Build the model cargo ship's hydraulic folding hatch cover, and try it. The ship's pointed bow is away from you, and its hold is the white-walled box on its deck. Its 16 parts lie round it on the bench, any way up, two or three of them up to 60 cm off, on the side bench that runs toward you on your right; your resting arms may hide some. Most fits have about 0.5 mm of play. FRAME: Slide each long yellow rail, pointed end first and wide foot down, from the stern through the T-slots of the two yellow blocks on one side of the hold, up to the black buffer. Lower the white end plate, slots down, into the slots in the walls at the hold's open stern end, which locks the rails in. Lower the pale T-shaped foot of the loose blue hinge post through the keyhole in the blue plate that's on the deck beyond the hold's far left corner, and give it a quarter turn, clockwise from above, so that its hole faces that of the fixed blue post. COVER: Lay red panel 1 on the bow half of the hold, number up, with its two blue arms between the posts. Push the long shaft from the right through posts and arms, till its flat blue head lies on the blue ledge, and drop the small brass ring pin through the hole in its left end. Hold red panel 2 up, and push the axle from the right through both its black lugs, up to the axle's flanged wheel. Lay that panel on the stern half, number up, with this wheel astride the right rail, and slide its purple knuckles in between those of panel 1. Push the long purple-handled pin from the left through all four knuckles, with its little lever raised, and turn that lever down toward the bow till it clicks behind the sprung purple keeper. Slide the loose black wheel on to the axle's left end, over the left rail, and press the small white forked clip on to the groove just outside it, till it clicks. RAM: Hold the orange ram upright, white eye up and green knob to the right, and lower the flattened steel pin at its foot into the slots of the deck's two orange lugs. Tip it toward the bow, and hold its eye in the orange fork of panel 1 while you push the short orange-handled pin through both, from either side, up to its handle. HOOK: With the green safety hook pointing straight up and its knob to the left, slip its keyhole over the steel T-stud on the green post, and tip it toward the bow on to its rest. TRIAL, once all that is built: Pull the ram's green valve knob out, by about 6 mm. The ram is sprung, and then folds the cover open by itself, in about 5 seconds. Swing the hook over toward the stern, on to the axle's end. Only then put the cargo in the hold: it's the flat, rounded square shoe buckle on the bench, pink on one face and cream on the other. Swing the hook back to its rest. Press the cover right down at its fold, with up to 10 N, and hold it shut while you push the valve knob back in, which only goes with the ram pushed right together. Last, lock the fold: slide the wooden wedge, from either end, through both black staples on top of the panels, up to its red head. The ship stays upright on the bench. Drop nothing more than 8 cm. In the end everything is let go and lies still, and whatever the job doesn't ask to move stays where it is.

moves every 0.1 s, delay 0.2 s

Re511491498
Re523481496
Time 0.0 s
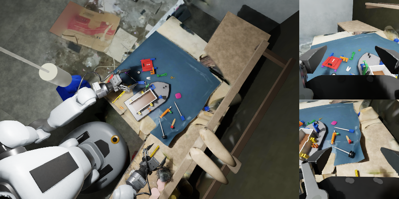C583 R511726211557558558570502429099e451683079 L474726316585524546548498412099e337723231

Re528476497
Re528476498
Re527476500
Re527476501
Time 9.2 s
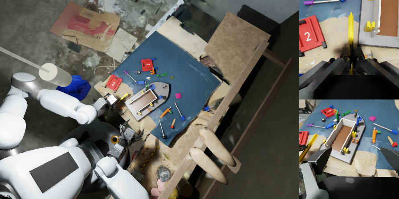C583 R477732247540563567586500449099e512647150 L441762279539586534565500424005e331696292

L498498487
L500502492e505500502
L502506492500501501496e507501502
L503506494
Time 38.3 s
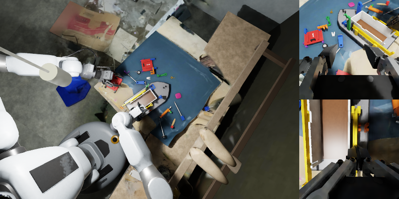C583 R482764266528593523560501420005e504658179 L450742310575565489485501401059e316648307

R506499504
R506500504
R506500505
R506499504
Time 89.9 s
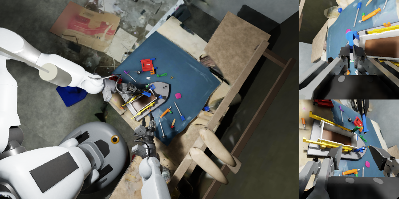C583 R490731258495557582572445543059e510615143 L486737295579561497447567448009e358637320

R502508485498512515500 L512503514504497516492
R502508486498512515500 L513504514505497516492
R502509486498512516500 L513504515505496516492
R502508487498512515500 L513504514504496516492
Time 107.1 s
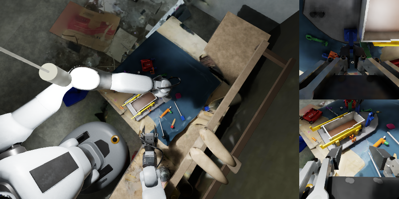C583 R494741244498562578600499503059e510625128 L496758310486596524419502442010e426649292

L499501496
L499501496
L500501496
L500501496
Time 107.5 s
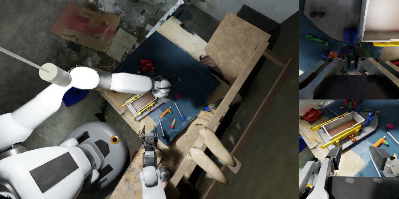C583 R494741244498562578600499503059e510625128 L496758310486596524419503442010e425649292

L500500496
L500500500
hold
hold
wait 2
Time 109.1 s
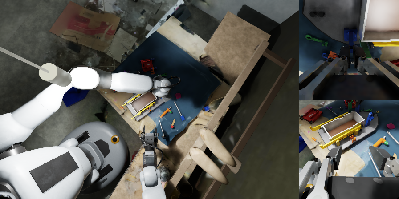C583 R494741244498562578600499503059e510625128 L496758310486596523419502441010e425649292

hold
L500501500500504500492
L500501500500508500492
L500501500500510500492
L500501500500511500492
L500501500501511500492
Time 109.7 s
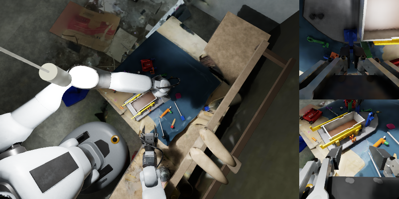C583 R494741244498562578600499503059e510625128 L496758311488596524414502449010e424648293

L500501500501511500492
L500501500500510501492
L500501500500510500492
L500501500501510500492
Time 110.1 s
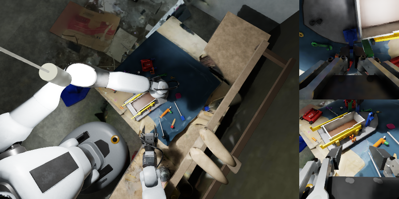C583 R494741244498562578600499503059e510625128 L497758311492596526407501464009e423646295

L500501500501511500492
L500501500500511500492
L500501500500510500492
L500501500500510500492e493503506
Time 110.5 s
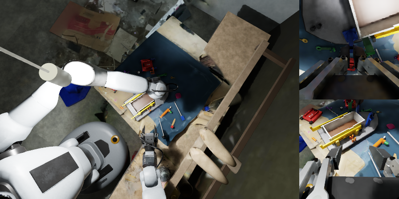C583 R494741244498562578600499503059e510625128 L497758311495596527403501477009e421645297

L500501500500511500492e492504507
L500501500500510500492
L500501500500510500492
L500501500500510500492
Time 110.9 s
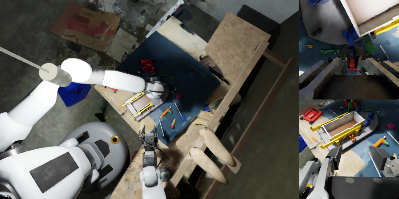C583 R494741244498562578600499503059e510625128 L498758311499596527400501492009e419644299

L500501500500510500492
L500501500501511500492
L500501500501511500492
L500501500500510500492e492503506
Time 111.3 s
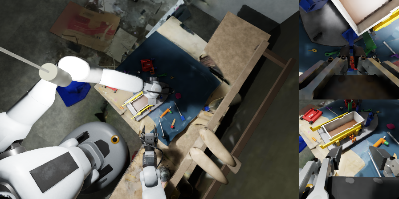C583 R494741244498562578600499503059e510625128 L498758311502596528400500507009e417643301

L500501500500510500492e491504507
L500501500500510500492
L500501500500510500492
L500500500500510500492
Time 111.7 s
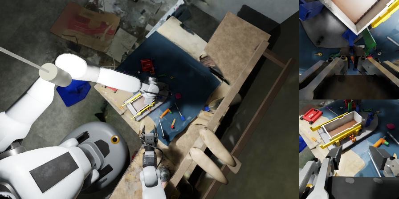C583 R494741244498562578600499503059e510625128 L499758311506596527402500522009e414643303

L500500500500510500492
L500501500500510500492
L500501500500510500492
L500500500500510499492
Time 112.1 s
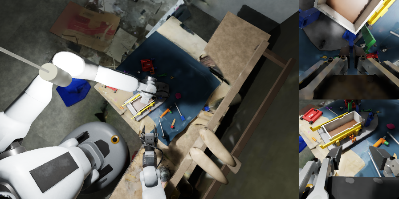C583 R494741244498562578600499503059e510625128 L499758311510596526407500536009e412642304

L500500500500510499492
L500501500500510500492
L500500501500510500492
L500500501500510500492e494501504
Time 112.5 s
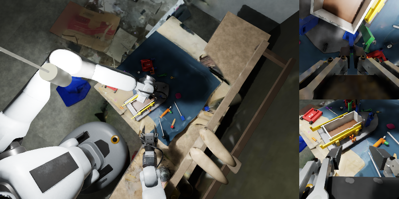C583 R494741244498562578600499503059e510625128 L500758311514596524413500550009e410640306

L500500501501510500492e494502504
L500501500500510500492
L500501501500510500492
L500500501500510500492
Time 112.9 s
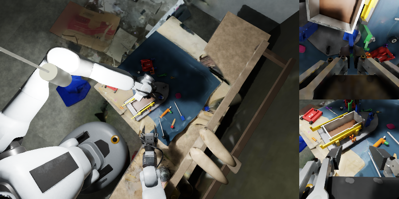C583 R494741244498562578600499503059e510625128 L500758311517596522422500562009e408640307

L500500501500510500492
L500500501500510500492
L500500501501510500492
L500500501501509500492
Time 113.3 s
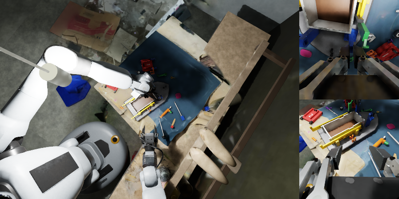C583 R494741244498562578600499503059e510625128 L500758310520596519432499573009e407639308

L500500501500509500492
L500500501500506500492
hold
hold
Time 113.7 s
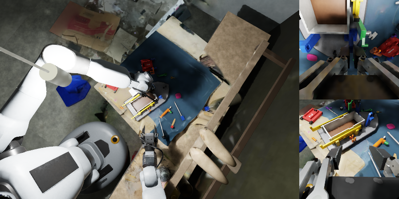C583 R494741244498562578600499503059e510625128 L501758310522596517441499581009e406638308

hold
L500500501500500500514
L499500501500500500506
hold
L499500502
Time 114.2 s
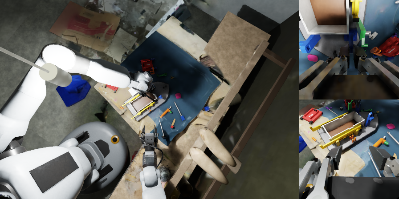C583 R494741244498562578600499503059e510625128 L501758310522596517442499581016e406637309

L500500502
L500500502
L500500502
L500500502
L500500502
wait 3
L497486499
L494473497
L493469510500505499540
L492472524500511498540
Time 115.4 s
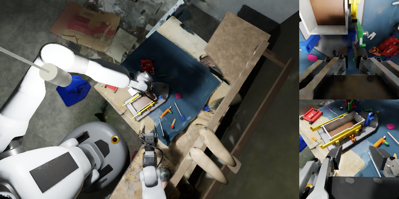C583 R494741244498562578600499503059e510625128 L499754310521596518441498581014e403635310

L491487534500510498540
L493500532499508498530e490490503
L494506531499507499518e497491500
L496502525501504500508
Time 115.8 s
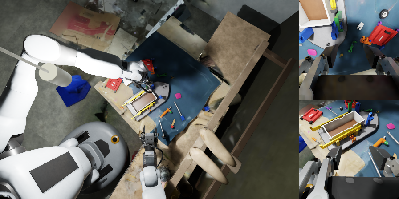C583 R494741244498562578600499503059e510625128 L496748321526596513453500589066e396630313

L498503523500504499500
L497507527499508498500
L492511536500507499500e503497498
L494507523500504499500e509491495
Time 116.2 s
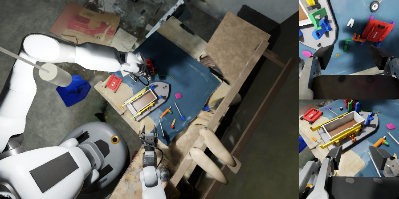C583 R494741244498562578600499503059e510625128 L494750332529595512463500593074e396629313

L498505523501505499500
L499508526500507499500
L496513529500506499500
L497510522500504499500e512504495
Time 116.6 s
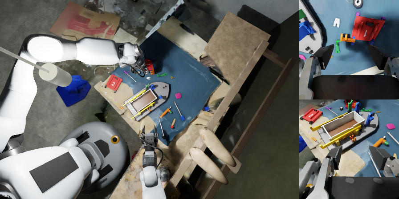C583 R494741244498562578600499503059e510625128 L492754343530595509471500596074e398629312

L500510514500504499500e514503493
L501510511500504499500
L500510509500503499500
L500510506500503500500
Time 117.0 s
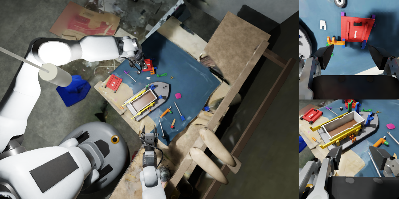C583 R494741244498562578600499503059e510625128 L491759350532594508477500597074e402632311

L502507502e510505495
L502506502500502499500e509503495
L501505503
L501506502499502500500
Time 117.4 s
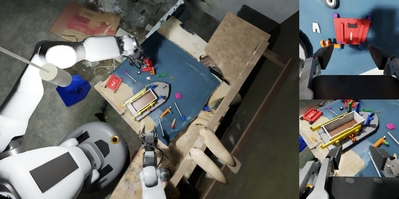C583 R494741244498562578600499503059e510625128 L491762352533594507480499598074e404635310

L501506501
L501504501
hold
L502500497
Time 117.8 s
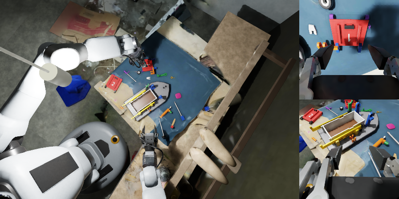C583 R494741244498562578600499503059e510625128 L490764354533594507481500598074e405637309

L502500496
L502500496
L501500497
L501500498
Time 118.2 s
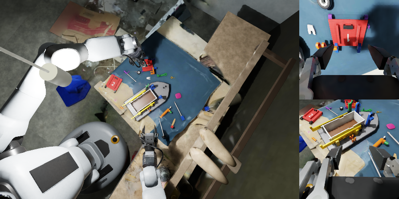C583 R494741244498562578600499503059e510625128 L491764354533594506481500598074e405638309

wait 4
L501503499
L501506498500501500500
L500506498
L500505500
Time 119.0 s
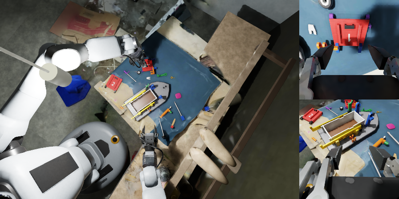C583 R494741244498562578600499503059e510625128 L491766353533594506482500598074e406639309

L501506500
L501506499
L502506499
L502506500500500499500
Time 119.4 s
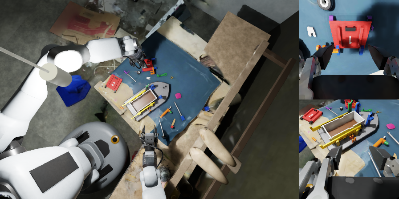C583 R494741244498562578600499503059e510625128 L491768353533594505483500598074e406641308

L502505499
L501505500
L502505500
L502505500e506503496
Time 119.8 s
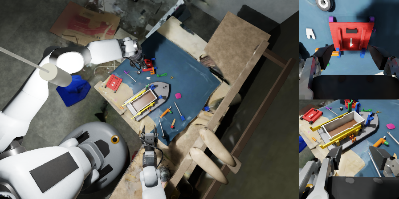C583 R494741244498562578600499503059e510625128 L492770353533594506483500599074e407643308

L502505500e507504496
L502506502
L501505502
L501505501
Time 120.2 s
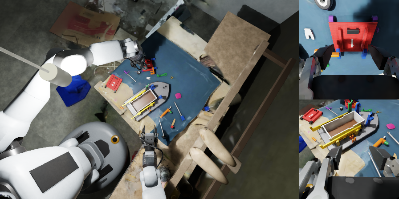C583 R494741244498562578600499503059e510625128 L493773352533594505483500599074e409645306

L502506501
L502506500
L501502501500500500460
L501499501500500499460
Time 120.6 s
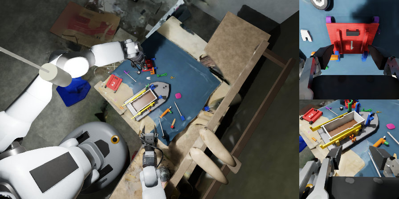C583 R494741244498562578600499503059e510625128 L493775352533594505483500599074e410647306

L501499501500500499460
L499500500500500500460
L499500501500500500460
L499500501500500500460
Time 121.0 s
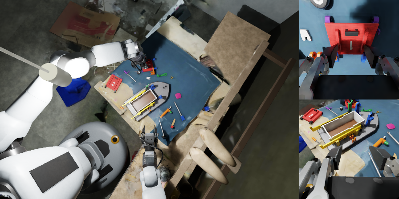C583 R494741244498562578600499503059e510625128 L494775352534594505483500599055e410647306

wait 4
L498483500
L498466500
L500450494501497499490
L499448484501494500490
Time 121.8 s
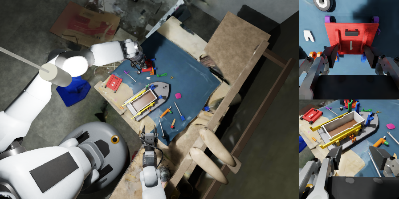C583 R494741244498562578600499503059e510625128 L493769353534594505483501599055e408641307

L500455463500492500490
L503462451501491499490
L501475449500493500490e496461492
L501483455500495500490e503470490
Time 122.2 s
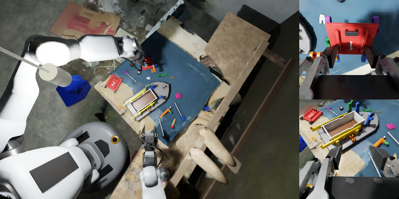C583 R494741244498562578600499503059e510625128 L493750344534593513470497595055e402622308

L500486463502496501490
L500491475
L503491473500497499490
L502489470501494499490
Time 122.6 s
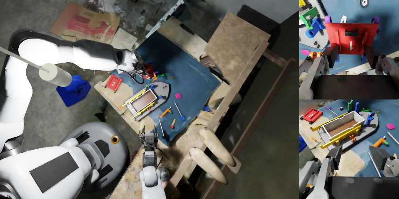C583 R494741244498562578600499503059e510625128 L493744330532593516464496593055e402611306

L505487460501495500490
L504492473
L503494474501497500490
L501493471502494499490
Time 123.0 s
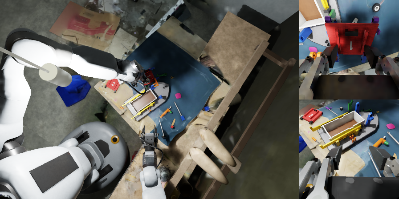C583 R494741244498562578600499503059e510625128 L494740318532593519458495590055e404607303

L505491459501495499490
L502494473500497500490
L502499475501497500490
L502502472502494500490e509508498
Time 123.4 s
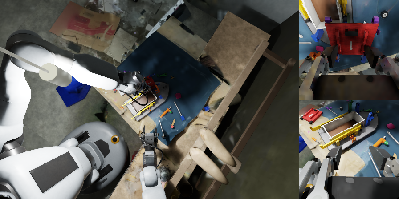C583 R494741244498562578600499503059e510625128 L495738307531592523451495587055e407606301

L504503463501496500490e510512499
L502504472500497500490
L501509484
L500513492500498500490
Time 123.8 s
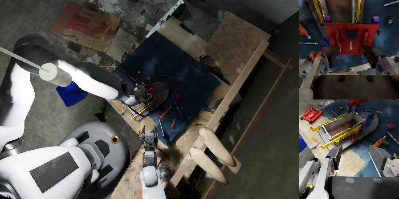C583 R494741244498562578600499503059e510625128 L496739297529592528444493583055e410609300

L499514495e502519506
L500510497e500519508
L501508497500498500490
L502506498
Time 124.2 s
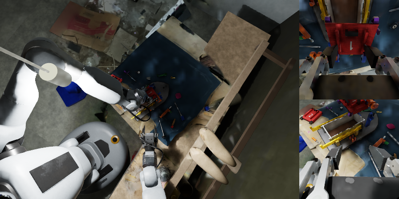C583 R494741244498562578600499503059e510625128 L496744295529592528443493582055e412613300

L501506497
L501506497e499513505
L501507497500499500490e498516506
L500505498
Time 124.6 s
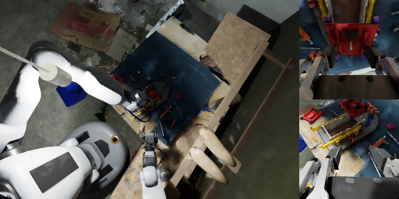C583 R494741244498562578600499503059e510625128 L496747294528591529442492581055e413617301

hold
L501498501
L501498501
hold
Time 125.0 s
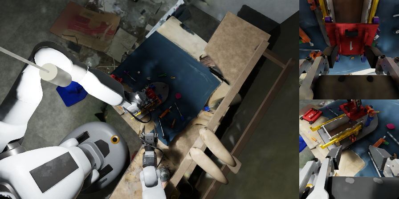C583 R494741244498562578600499503059e510625128 L496748293528591529441493580055e412621302

hold
L500502501
L500504502
L500507501
L501507500499499501490
L502505498e498512504
L503503497e497512505
L501503497
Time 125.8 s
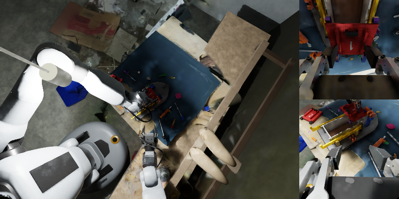C583 R494741244498562578600499503059e510625128 L497751294527592529441492580055e413622302

L500503498499500499490
L500504499498500498490
L500506499497501498490
L499507500497501498490e491510508
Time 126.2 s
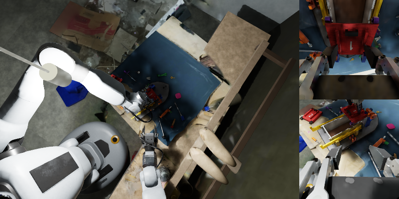C583 R494741244498562578600499503059e510625128 L497752293528592528440494580055e411626304

L498507500497500498490e490511508
L498506498
L500505497
L500504498
